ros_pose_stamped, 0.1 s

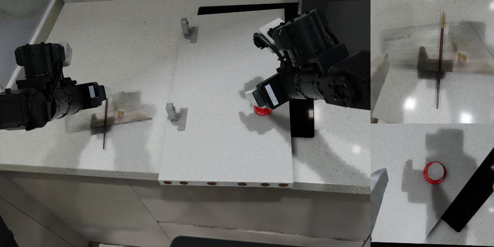R 455 16 136, 58 43 -70, 60 -80 1, 101. L 433 406 127, 68 12 -72, 18 -98 1, 101. Camera -13 12 696, 54 24 -81, 14 -97 -19
right_pose: {position: {x: 0.4555, y: 0.0164, z: 0.1364}, orientation: {x: -0.874, y: -0.291, z: -0.370, w: 0.120}}
right_gripper: {position: 0.1010}
left_pose: {position: {x: 0.4331, y: 0.4058, z: 0.1270}, orientation: {x: -0.924, y: -0.087, z: -0.371, w: 0.032}}
left_gripper: {position: 0.1010}

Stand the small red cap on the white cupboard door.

right_pose: {position: {x: 0.4585, y: 0.0220, z: 0.1272}, orientation: {x: -0.875, y: -0.292, z: -0.368, w: 0.120}}
left_pose: {position: {x: 0.4368, y: 0.4080, z: 0.1211}, orientation: {x: -0.926, y: -0.090, z: -0.366, w: 0.032}}
